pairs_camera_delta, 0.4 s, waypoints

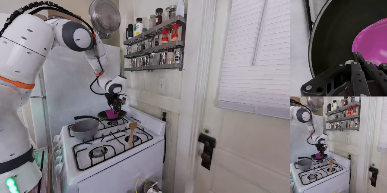R -268 145 968, -29 86 42, -53 -50 68, 4. Camera 442, 3 -98 -18

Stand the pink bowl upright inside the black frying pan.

position x=-1 y=+9 z=+2 rotation rx=+1.5 ry=+1.8 rz=+0.9 grip=-4
